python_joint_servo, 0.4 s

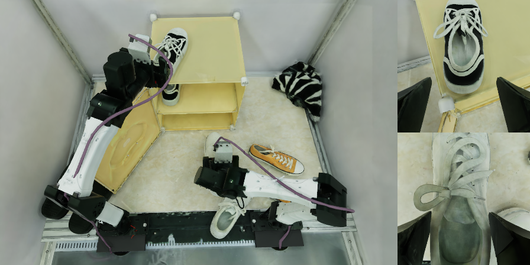R joints 70 77 53 -46 45 62, 181 -84 126, 74 -1 -68, -1 -100 1, 76. L joints -25 90 108 -31 -3 -1, 428 129 436, 92 -33 -21, -34 -94 0, 85. Camera -113 4 996, 47 -1 -88, -3 -100 0
right.servo_j([1.229, 1.346, 0.918, -0.802, 0.788, 1.083])
right.gripper.move(0.076)
left.servo_j([-0.428, 1.571, 1.890, -0.536, -0.059, -0.015])
left.gripper.move(0.085)

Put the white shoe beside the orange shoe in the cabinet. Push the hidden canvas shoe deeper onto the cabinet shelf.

right.servo_j([1.260, 1.308, 0.823, -0.615, 0.937, 0.997])
right.gripper.move(0.035)
left.servo_j([-0.428, 1.571, 1.887, -0.536, -0.059, -0.015])
left.gripper.move(0.086)
